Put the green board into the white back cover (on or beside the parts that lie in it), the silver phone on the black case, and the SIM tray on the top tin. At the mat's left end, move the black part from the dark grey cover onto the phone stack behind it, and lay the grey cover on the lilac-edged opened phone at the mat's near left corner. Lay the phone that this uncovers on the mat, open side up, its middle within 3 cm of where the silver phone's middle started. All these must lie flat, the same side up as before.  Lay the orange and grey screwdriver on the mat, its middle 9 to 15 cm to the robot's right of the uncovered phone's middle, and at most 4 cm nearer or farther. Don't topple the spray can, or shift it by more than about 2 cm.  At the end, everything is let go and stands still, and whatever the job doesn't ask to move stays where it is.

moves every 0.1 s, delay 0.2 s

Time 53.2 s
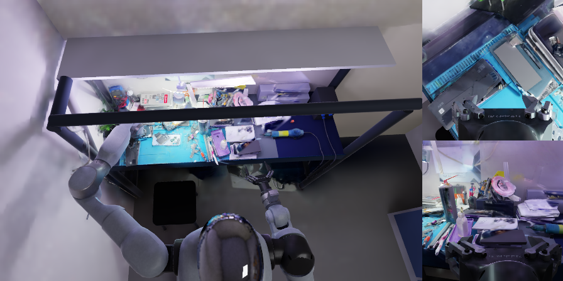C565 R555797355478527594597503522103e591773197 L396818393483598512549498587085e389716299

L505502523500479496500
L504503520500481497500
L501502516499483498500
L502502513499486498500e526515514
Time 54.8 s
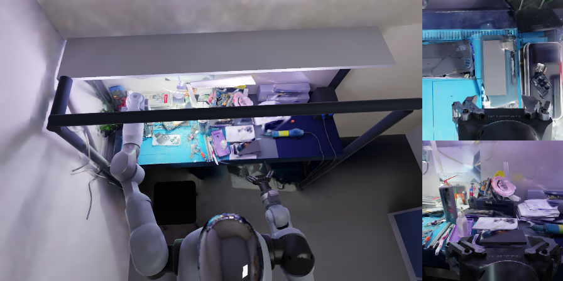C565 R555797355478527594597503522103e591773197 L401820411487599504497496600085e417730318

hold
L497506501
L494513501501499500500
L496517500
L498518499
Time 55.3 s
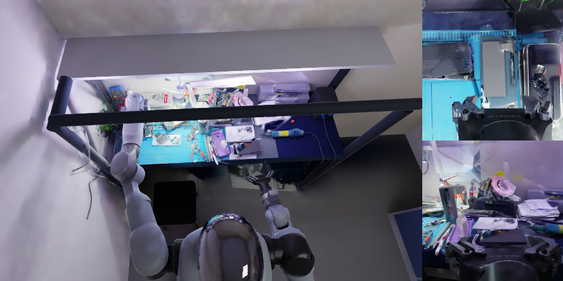C565 R555797355478527594597503522103e591773197 L400821412487599505496495600085e418731318

L501512500
L501508499
L499504499500500500460e506505501
L500503499500500500460e506504501
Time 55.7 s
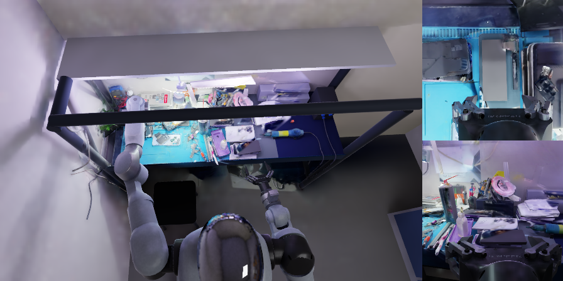C565 R555797355478527594597503522103e591773197 L399826411487599505495495600085e420732319

L506502500500500498460
L504502500499501499460e505499502
L504502500499501499460
L504496500
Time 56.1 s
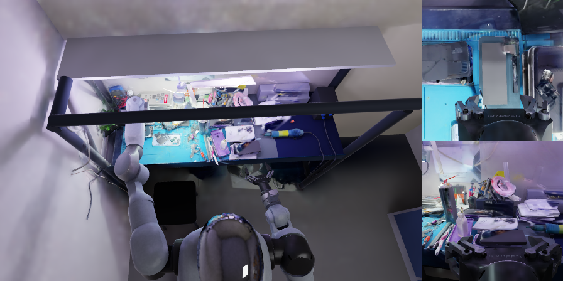C565 R555797355478527594597503522103e591773197 L398826411487599504496495600078e420733319

L504490500
L504480501
L503473503
L500480503
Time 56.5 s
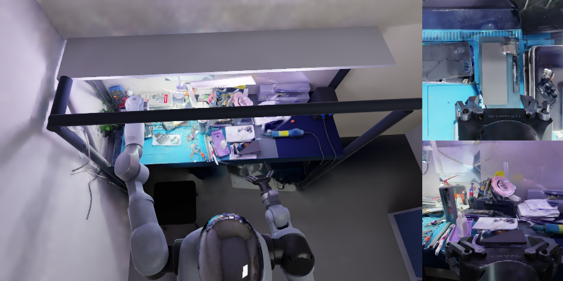C565 R555797355478527594597503522103e591773197 L399823410488599503496496600078e420732319

L501492503
hold
hold
hold
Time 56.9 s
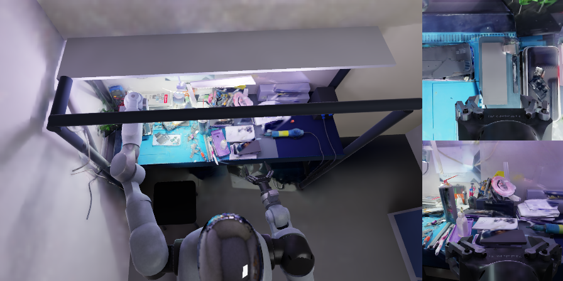C565 R555797355478527594597503522103e591773197 L399819411488599504496495600078e417731318

hold
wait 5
L510499491
L520499481
L528500476
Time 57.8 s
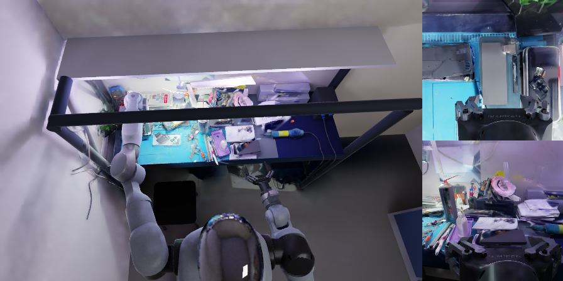C565 R555797355478527594597503522103e591773197 L400818410487599504495496600078e415733316

L533499477501502500490
L533498477
L521498485
L520498484
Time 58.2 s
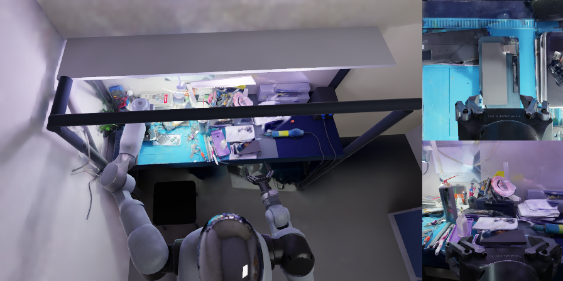C565 R555797355478527594597503522103e591773197 L411819400487599504495496600078e405737308

L523499478500499500490
L527501473
L519500483
L518499483
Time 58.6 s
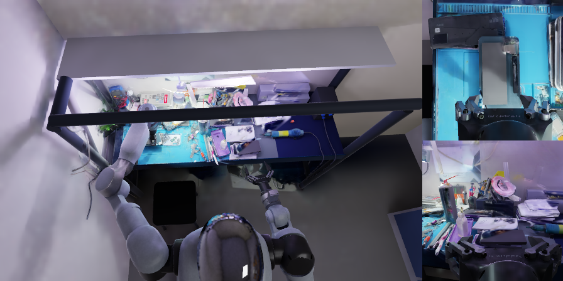C565 R555797355478527594597503522103e591773197 L420819393487599504494496600078e400738304

L521500478
L527499474500500501490
L519498483
L518500484
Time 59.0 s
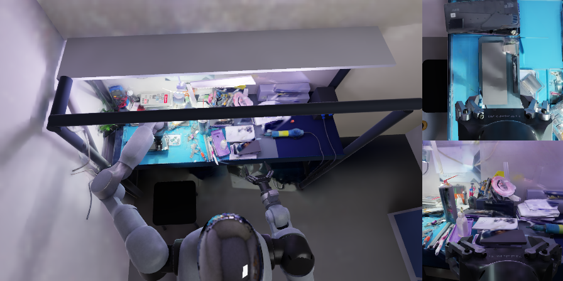C565 R555797355478527594597503522103e591773197 L429819385486599503494496600078e397737301

L518501481
L521502479
L517502483
L508501490
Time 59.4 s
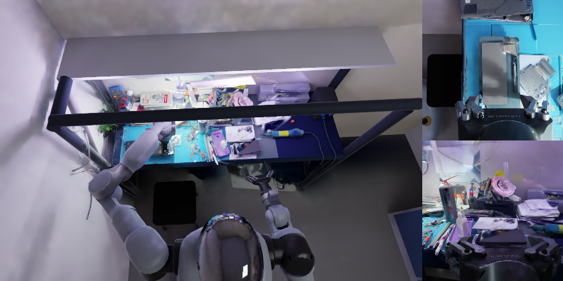C565 R555797355478527594597503522103e591773197 L437819379486599504494496600078e396736300

L504507494
L501511496
L501512496
L501510498
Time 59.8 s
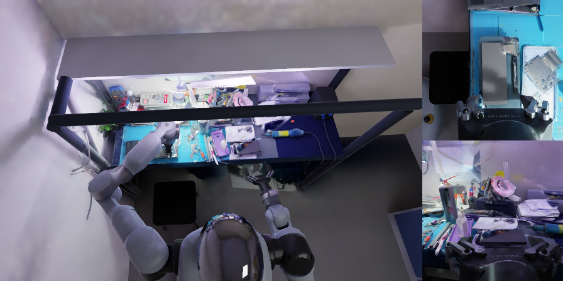C565 R555797355478527594597503522103e591773197 L439821376486599504495495600078e395736300

L501508498
L501508498
L501508498e503510497
L501508498e503511497
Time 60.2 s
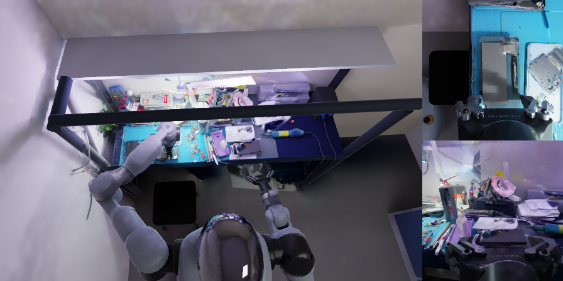C565 R555797355478527594597503522103e591773197 L440824376486599504495495600078e396738299

L501505498
hold
hold
hold
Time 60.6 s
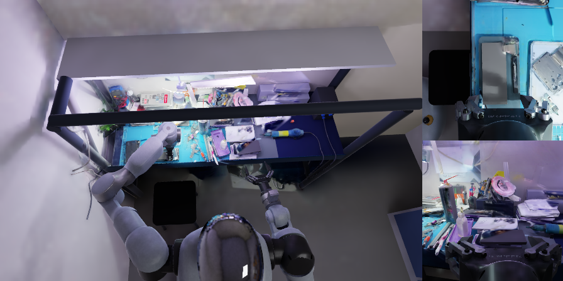C565 R555797355478527594597503522103e591773197 L440826375486599504494496600078e396741299

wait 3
L500500500500500501514
L500500500500500501510
L501500500500500500508
hold
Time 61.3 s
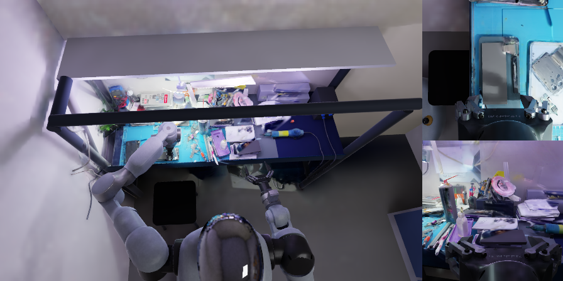C565 R555797355478527594597503522103e591773197 L440826376486599504495495600086e396741299

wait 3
R485502501496499499500 L500493500
R471503501492498498500 L500486500
R461498503492496499460 L494483499500503501500
R461497503493496499460e507516526 L489486496500506502500
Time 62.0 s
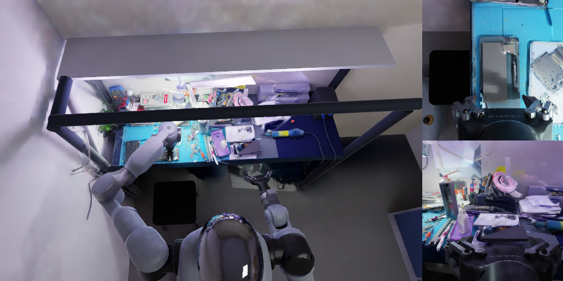C565 R550799355478534591597502523103e591775200 L440824376486599504494495600087e396739299

R461498504493497498460e507517530 L486487495500507503500
R470498502495497498460 L492491496499505502500
R470497502495497499464 L490493497499506503500
R467501502492497498476e552507563 L485495495500509504500
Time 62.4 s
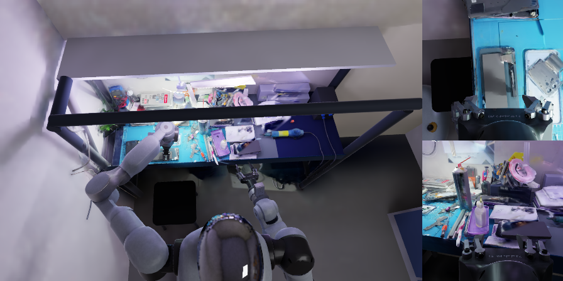C565 R536799355475544586596502527051e594781212 L436819374483598504502496600087e392734298

R460498504492497498490e589496604 L481495494500509504500
R473502501494495494500e572492589 L488496496500507502500
R471505501493495494500e541491586 L489496497500507502500
R466506504492496495500 L486495496500508503500
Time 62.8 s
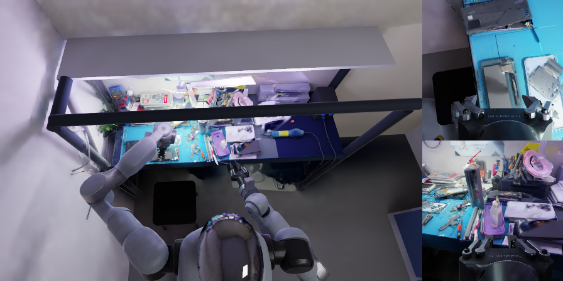C565 R524800356474553581596504529027e605783235 L429817372479598506512497599087e389731295

R462501508493496496500 L482494495500509504500
R473500506495497497500e498495556 L489496496500507503500
R475503511496497498500e493494551 L489496496500507503500
R472509514494497497500 L486495496500508503500
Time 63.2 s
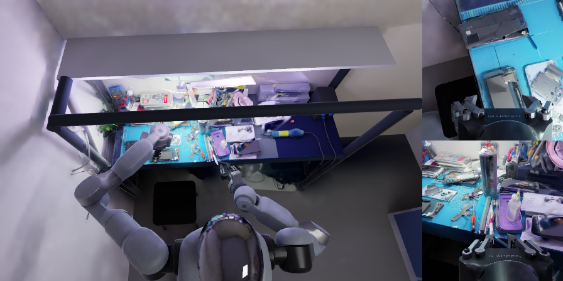C565 R512802356474563573595502533027e609782264 L423815370475597508523498597087e386729292

R469510518493497496500 L481494496501509503500
R477506513495498498500e486491544 L488496497501506502500
R482508518496498497500e488489539 L490496496500506503500e492488493
R481515521494498497500 L487495496501509503500e491486492
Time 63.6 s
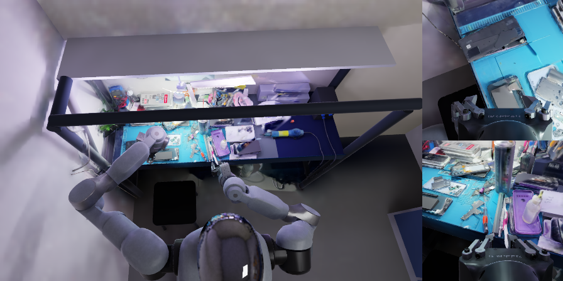C565 R501806360473571566593502536027e602780282 L417814368473596511532499595087e383726288

R478516525494498497500 L483494495501509504500
R484512518495499498500e488486533 L487496495500506503500
R489509517497499498500e493483531 L493497497500506502500
R491509517498499497500 L491497497501506502500
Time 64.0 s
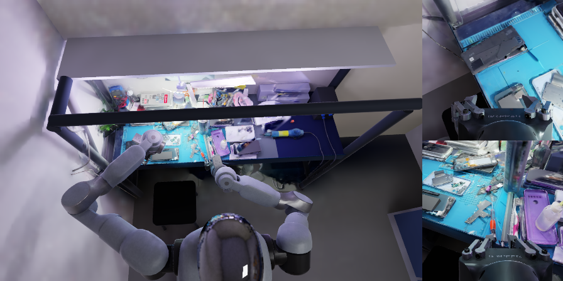C565 R493812367474577558592502538027e596777294 L412812367470594514542500591087e380723284

R491510515497499498500 L492497497501505501500
R491508511497499499500e495484522 L494498498500504501500
R494506509e500479524 L495498499500503501500e497491497
R497503510499500498500 L496498498500503501500e497491498
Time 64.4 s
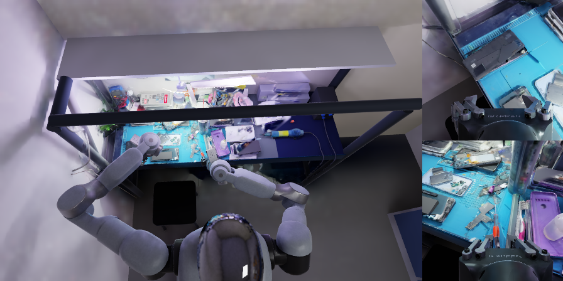C565 R489815372475580555592502540027e593772303 L409811366469593517548500588087e378721281

R499505507 L496498498
R496504506e499484516 L497499499500502501500
R495504505499499499500e501479520 L497499499501503501500
R499503508 L497499499
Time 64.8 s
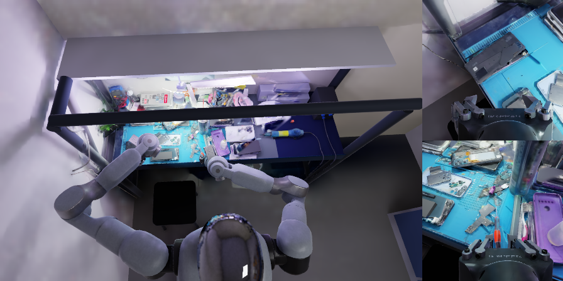C565 R487817374476581553592501540027e592766309 L407810365468593518550501586087e377719280

R500503507 L498499498
R499502502e501488509
Re502488509 Le500495501
R501499502 Le500495502
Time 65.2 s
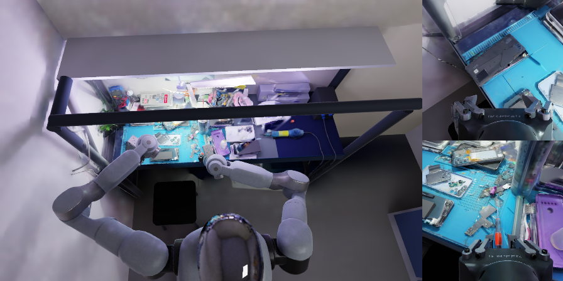C565 R486818375476582553592501540027e592762313 L406810365468593519552500586087e376719279

hold
hold
hold
hold
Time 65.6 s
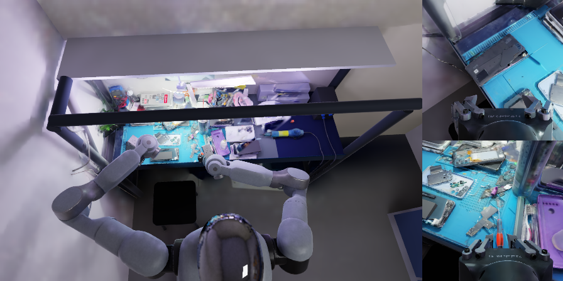C565 R486818376476581553591500540027e591759315 L406810365468593519552500585087e376718279

R498508509
R494515517499499500500
R496512513e495484514
R499510505e499482514
R500510502
R502511500
